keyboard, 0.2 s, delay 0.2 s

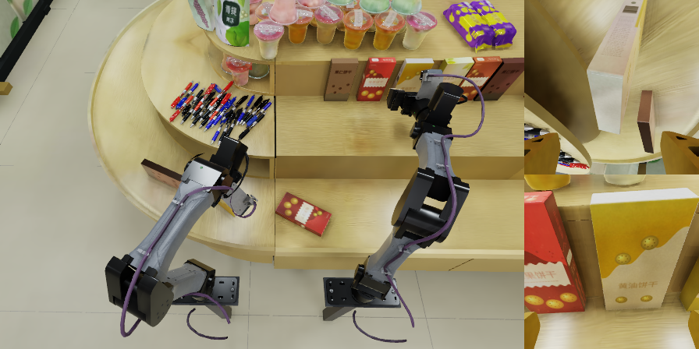R 433 683 681, 3 29 96, 100 4 -4, 93. L -133 752 410, -14 89 44, -64 26 -73, 61. Camera 944, -2 86 51, 100 2 0

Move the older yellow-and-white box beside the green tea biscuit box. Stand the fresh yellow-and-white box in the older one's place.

R> d9 r2 w20 i1 L> d2 f15 w3 k3 j1 x1
